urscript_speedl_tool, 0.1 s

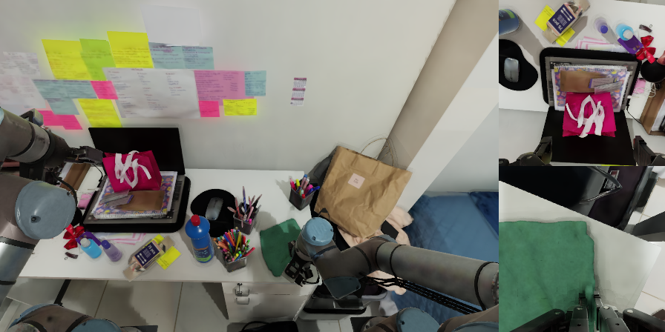R 182 926 350, -4 100 8, 38 9 -92, 9. L -426 514 458, -3 87 50, -100 1 -8, 88. Camera 947, 2 75 66, 100 -2 0

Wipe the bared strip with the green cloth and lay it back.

speedl(in_tool([0.000, 0.000, 0.000, 0.00, 0.00, 0.00]), a=5) # right
rq_move(255) # right
speedl(in_tool([0.000, 0.000, 0.000, 0.00, 0.00, 0.00]), a=5) # left
rq_move(0) # left
